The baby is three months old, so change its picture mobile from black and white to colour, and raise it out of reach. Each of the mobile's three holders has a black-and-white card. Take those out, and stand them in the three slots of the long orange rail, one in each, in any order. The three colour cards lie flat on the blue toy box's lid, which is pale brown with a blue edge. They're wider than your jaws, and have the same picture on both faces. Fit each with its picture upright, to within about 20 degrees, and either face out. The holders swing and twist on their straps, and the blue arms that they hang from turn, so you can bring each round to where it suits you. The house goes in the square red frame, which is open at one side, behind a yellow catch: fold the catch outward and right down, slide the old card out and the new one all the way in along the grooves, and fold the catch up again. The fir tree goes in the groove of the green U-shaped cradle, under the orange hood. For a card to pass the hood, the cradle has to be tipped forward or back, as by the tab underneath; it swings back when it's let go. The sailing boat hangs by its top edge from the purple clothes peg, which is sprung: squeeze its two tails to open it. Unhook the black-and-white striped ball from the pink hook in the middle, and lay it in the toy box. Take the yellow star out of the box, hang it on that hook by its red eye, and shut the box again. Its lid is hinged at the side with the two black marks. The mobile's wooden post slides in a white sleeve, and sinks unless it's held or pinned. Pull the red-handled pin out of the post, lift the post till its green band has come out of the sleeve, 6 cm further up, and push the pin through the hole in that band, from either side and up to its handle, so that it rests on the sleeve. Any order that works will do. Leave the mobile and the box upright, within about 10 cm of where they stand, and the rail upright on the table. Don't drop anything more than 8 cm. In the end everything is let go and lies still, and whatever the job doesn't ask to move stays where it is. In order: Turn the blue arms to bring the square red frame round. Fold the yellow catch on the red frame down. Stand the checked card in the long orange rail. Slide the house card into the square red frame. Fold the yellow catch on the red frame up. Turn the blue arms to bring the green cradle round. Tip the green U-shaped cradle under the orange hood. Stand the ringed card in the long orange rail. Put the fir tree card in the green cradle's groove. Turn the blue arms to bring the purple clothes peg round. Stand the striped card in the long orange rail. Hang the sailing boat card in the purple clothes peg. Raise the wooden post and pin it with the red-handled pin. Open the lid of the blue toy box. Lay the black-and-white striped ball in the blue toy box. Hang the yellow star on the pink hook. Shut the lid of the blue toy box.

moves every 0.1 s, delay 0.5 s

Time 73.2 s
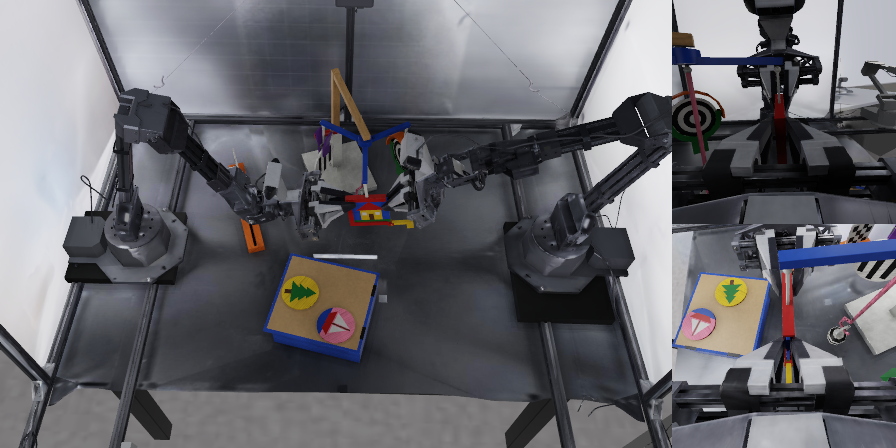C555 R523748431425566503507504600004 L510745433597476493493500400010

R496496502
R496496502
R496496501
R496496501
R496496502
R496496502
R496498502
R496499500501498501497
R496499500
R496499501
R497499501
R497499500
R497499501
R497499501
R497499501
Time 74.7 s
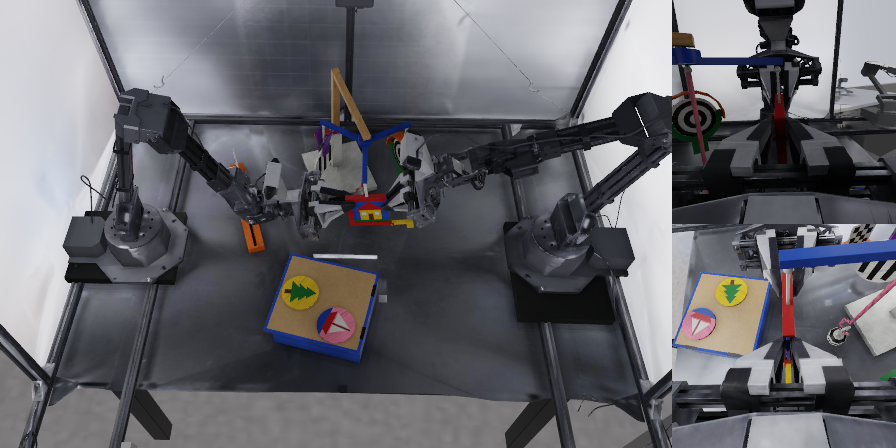C555 R522748432425566502506504600004 L510744433597476493493500400010

R497499500
R497499501
R497499501
R497499500
R497499500
R497499501
R499500500500500500527 L500500499
R500500499500500500527
R500500500501500501519
hold
R503501500499499509500 L497500499500500506490
R505503499496498516500 L494499499501501512490
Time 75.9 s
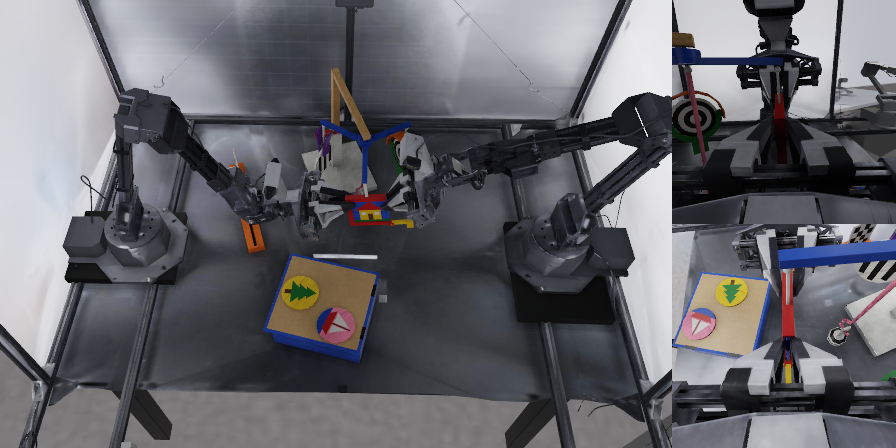C555 R522748431425567502506504600010 L510744433597476493493500400010

R507504501496499524500 L491498500501501515490
R509504504496501527500 L490499500501501516490
R510504505498503526500 L492501499500501511490
R510504504500504524500 L495503499500501506490
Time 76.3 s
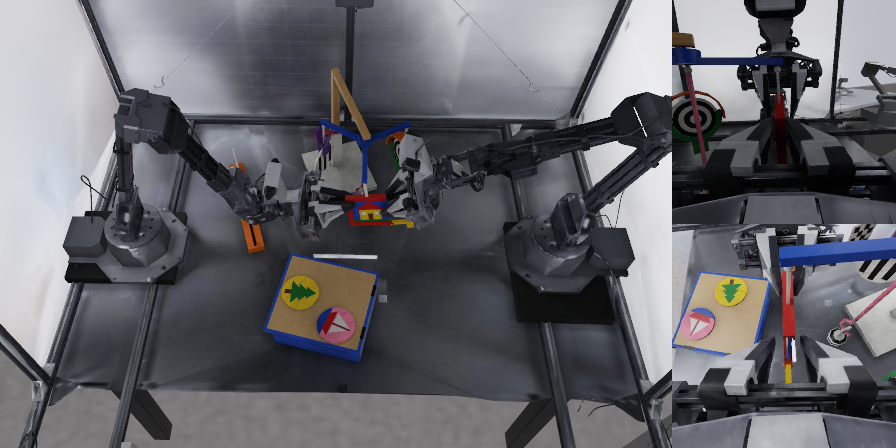C555 R522749431424565502505504600029 L510744433597478493493500400011

R509506504503504521500 L497504499
R509509501505504519500 L497504499
R509514501507504516500 L498504499
R509518501508504513500 L498504498
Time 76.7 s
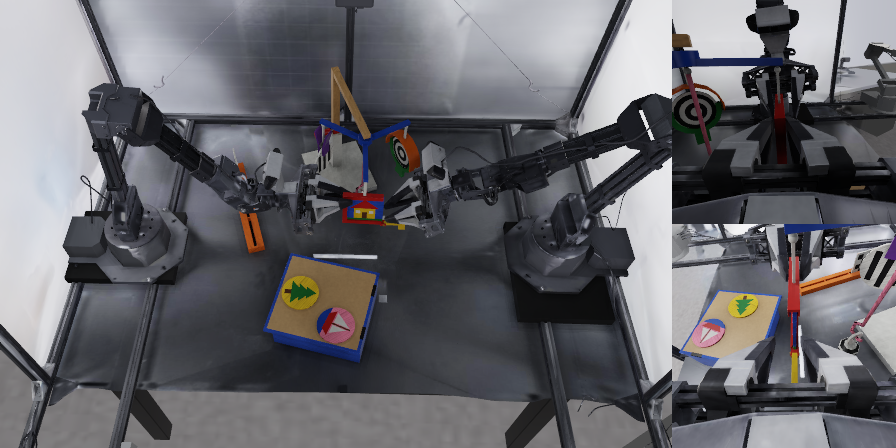C555 R525751430408539497501509600029 L508742433599493493493500400011

R508527501506504509500 L498504498
R507534500504502505500 L498504499
R506539499503501502500 L498504499
R506541500 L498504499
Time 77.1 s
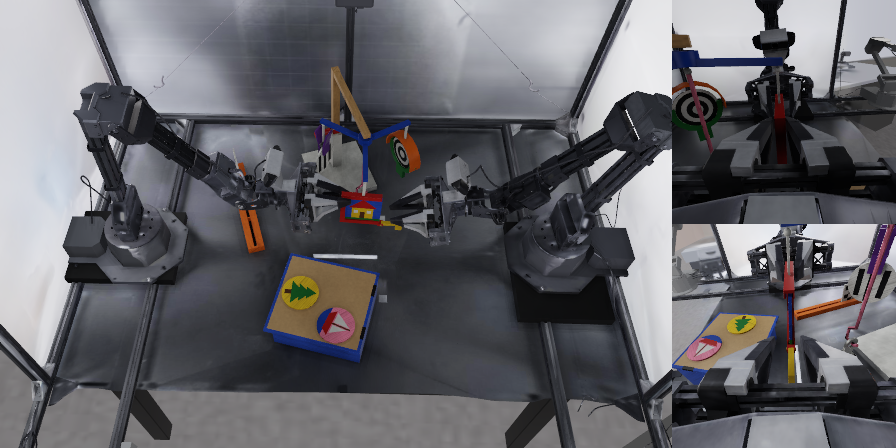C555 R528754430401516503504505600029 L508742433600494492492501400011

R505527499500500500471 L498504499
R503511500500500500471 L498504499
R502502500500500500484 L498504499
L498504499
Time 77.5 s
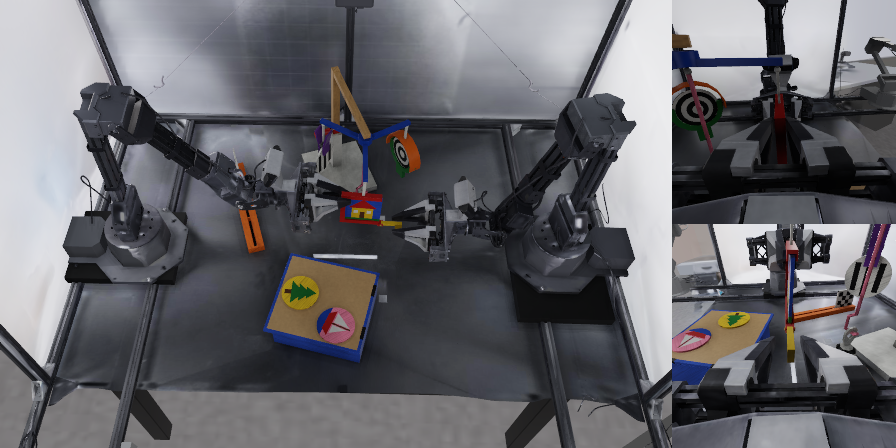C555 R529765430400507507507500600029 L508742433600494492492501400011

L498504499
L498503499
R506492501 L499502499
R511484501 L499502499
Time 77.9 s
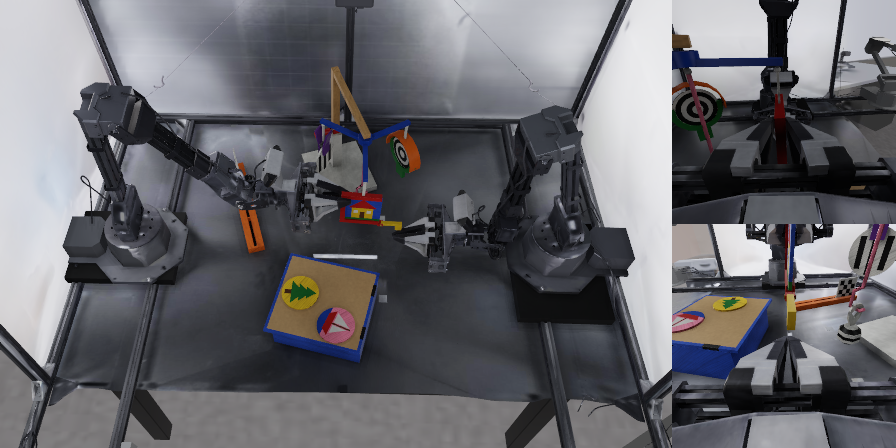C555 R530772430401508507507499600000 L508742433600494492492501400011

R511477501 L499502499
R509477501 L499503499
R503477502 L499502499
R499477502 L499502499
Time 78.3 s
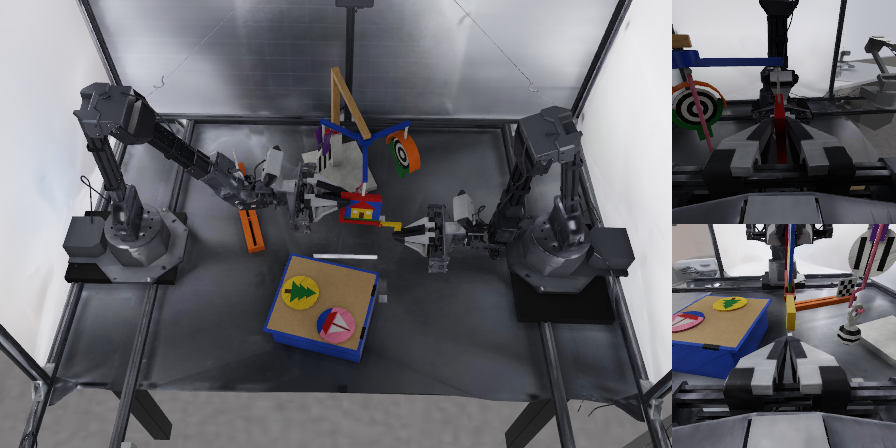C555 R530772430400507507507500600000 L507743433600495492492500400011

R494480502 L499503499
R491483504 L499502499
R487485504 L499502499
R486486505 L499502499
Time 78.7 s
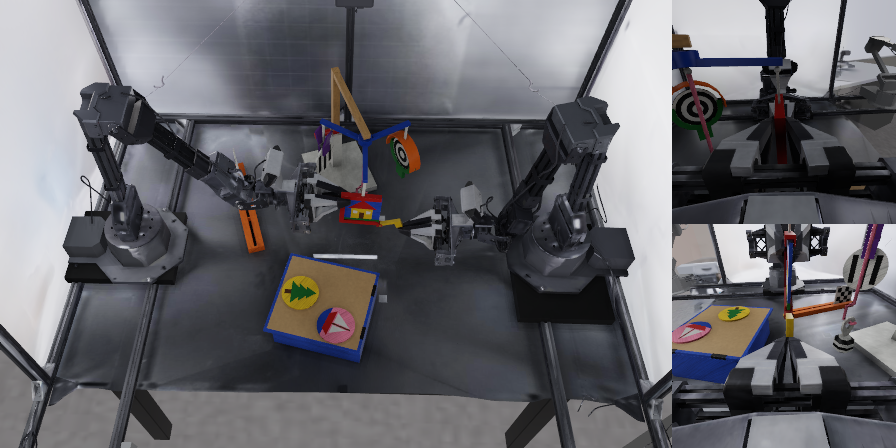C555 R532763430400507506506501600000 L507743433600495492492500400011

R486489505 L499503499
R486490505 L499502499
R489492504 L499503499
R494494503 L499503499
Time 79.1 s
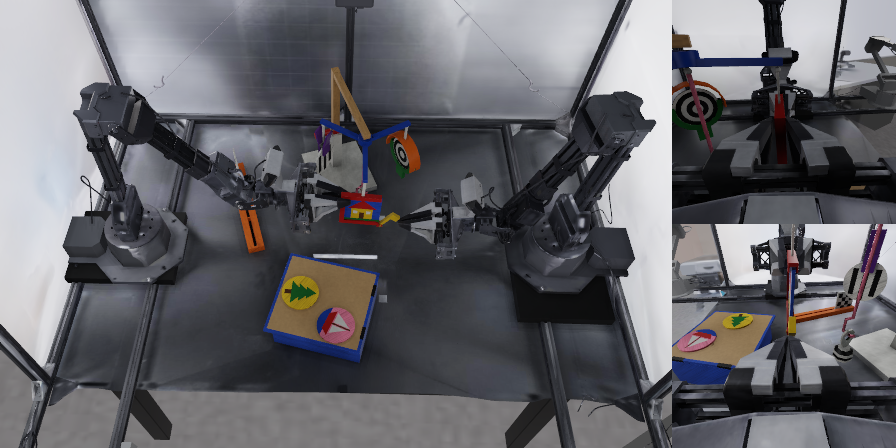C555 R531758430401509506506501600000 L507743433600495492492500400011

R495494503 L499502499
R496494504 L499502499
R495494504 L499502499
R496494503 L499502499
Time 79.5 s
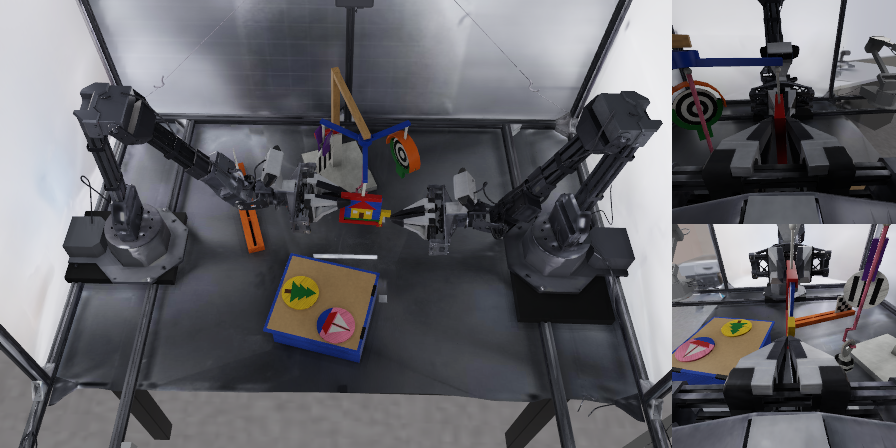C555 R527756430401509506506501600000 L507743433600495492492500400011

R496494504 L499503499
R496494503 L499503499
R496494504 L500502500
R496494504
R496494504 L500502500
R496494504 L500502499
R496494504 L500502499
R510495502 L500502499500500500540
R525495501499501500500 L500502499500500500540
R528490508497501497500 L500501501500500500531
R522485514496502495500 L500503506499498501511
R511478524496505493500 L500504507
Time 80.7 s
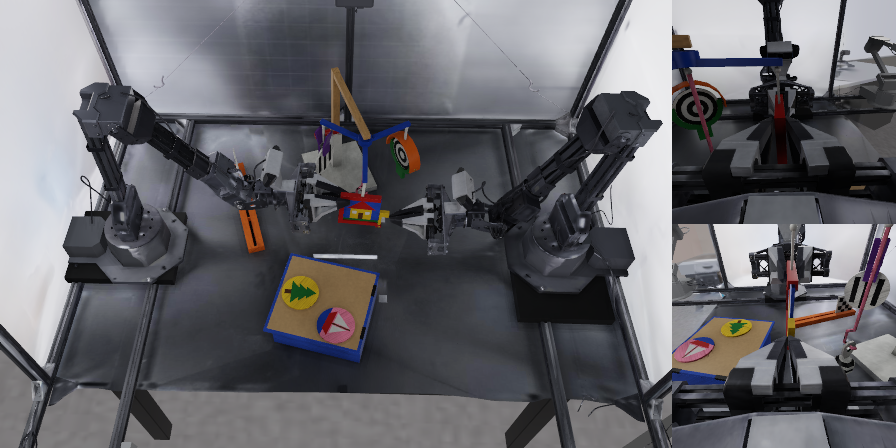C555 R527756430401509505506500600000 L507743433600495492492500400010

R505476529496506491500 L500503506
R497471527496506490500 L485504507
R493467527495506489500 L470504507500499501500
R490462526495505485500 L464499506494497498483
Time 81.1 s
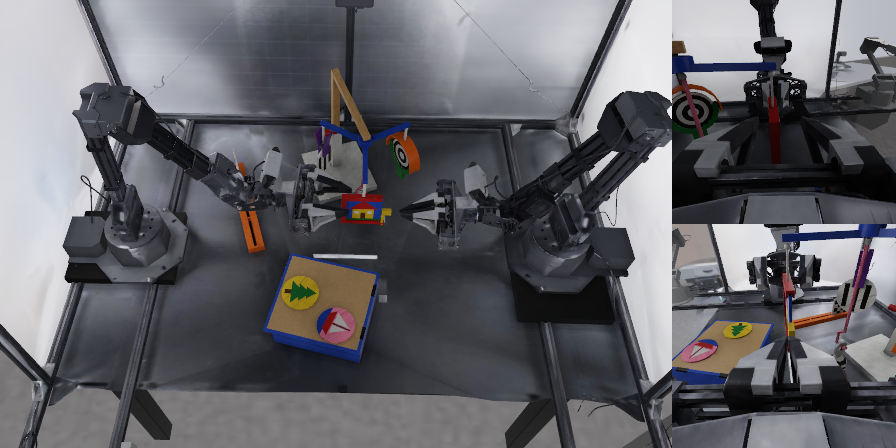C555 R534750432401509507507503600000 L507742432599494490490501400049

R488457528495505482500 L466494506487494495483
R489462525496504483500 L482488501476491491490
R491469521497503484500 L497483494468489489500
R491475521497503482500 L506484492464488488500
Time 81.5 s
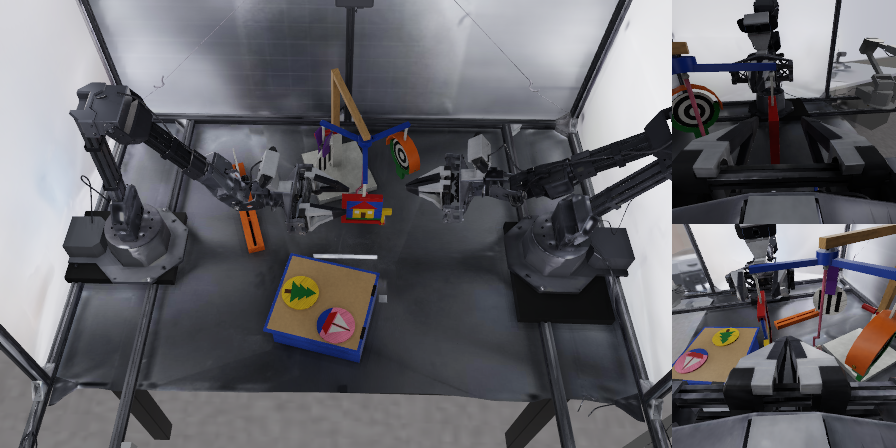C555 R534740442403520514515507599000 L502742432599494490490501401049

R490476523496504480500 L510487492464487489500
R490480526496505478500 L512494494464486490500
R490482527496506477500 L512499493463486491500
R491487529496507477500 L511507492463485493500
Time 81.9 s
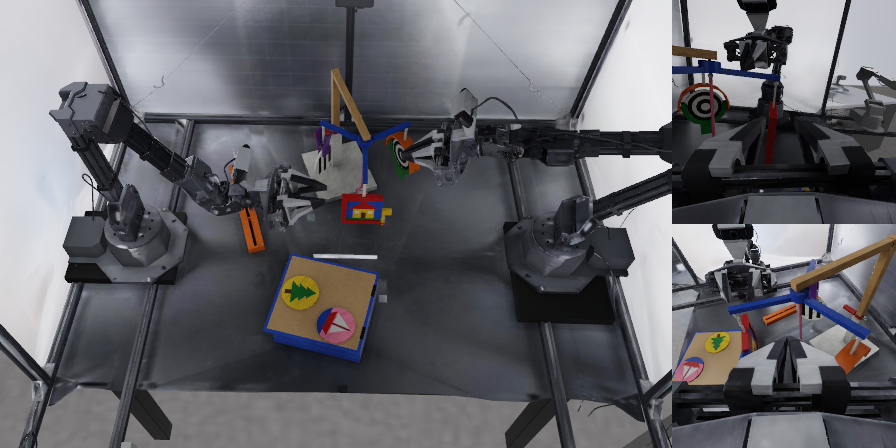C555 R531726451410539517521507597000 L494735431598481501496477403033

R491491531496507477500 L511512492463485495500
R491496535496508477500 L510518493463484497500
R492499538495509477500 L509522493464484498500
R495500525497506485500 L508526493464483498500
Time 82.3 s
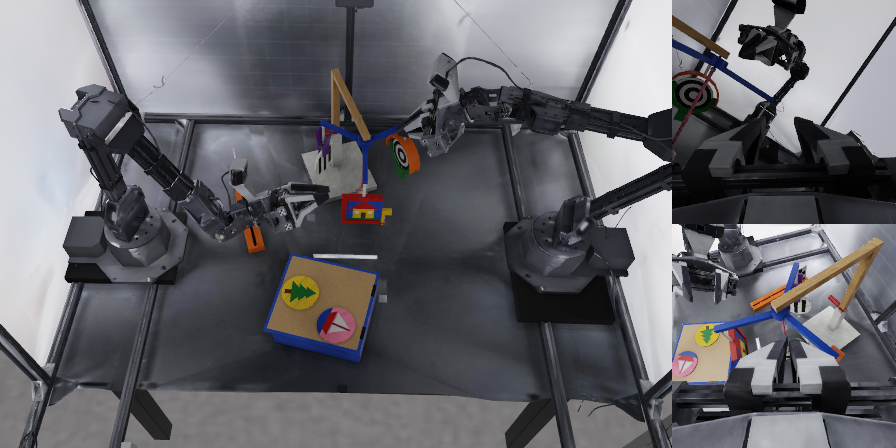C555 R528719459424562519528505596000 L497729427593472525501435424033

R498499512498503494500 L507529493464482499500
R499497502 L506530494465481500500
R499496500 L506531494465481500500
R499497499 L505531494466479499500
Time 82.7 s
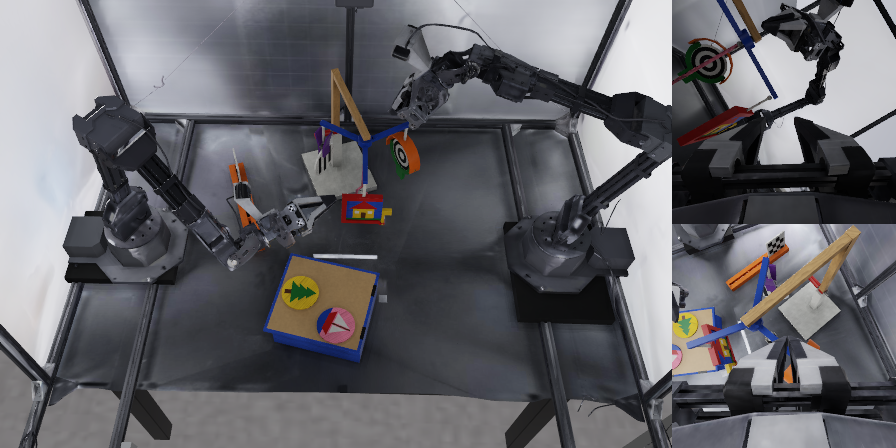C555 R525717471447582521537500593000 L500732424584484552506408462033

R499497499 L505530494466478500500
R499497499 L503521496479486501500
R499497499 L503512499491494501500
R499498499 L503508502498498501500
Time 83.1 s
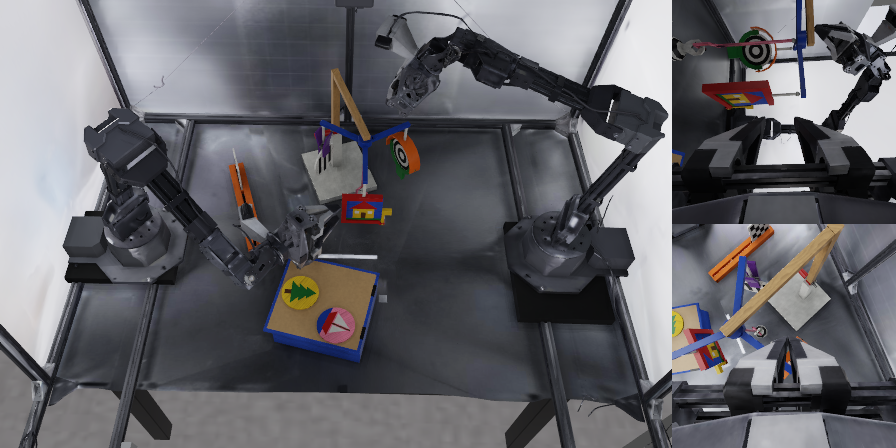C555 R525718474452585521540499592000 L501740421570510570506400508033

R499497499 L504506502
R499498499 L504505503
R499498499 L504505504
R499497499 L504505503
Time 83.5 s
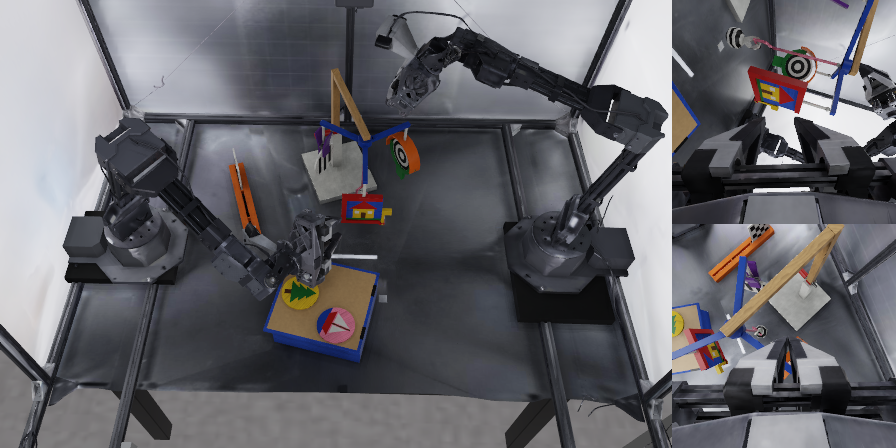C555 R525718474452585521540499592000 L501746419558530576501407536033

R499497499 L504505503
R499497499 L504505503
R499497499 L504505503
R499497499 L504505503
L504505503
L503504503
L502502502
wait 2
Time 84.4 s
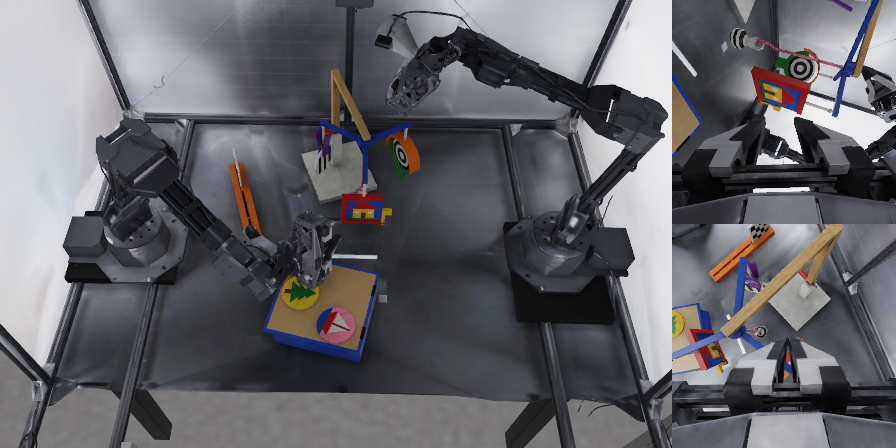C555 R525717474452585521540499592000 L501747418557531576501407537033

hold
hold
hold
R499512501
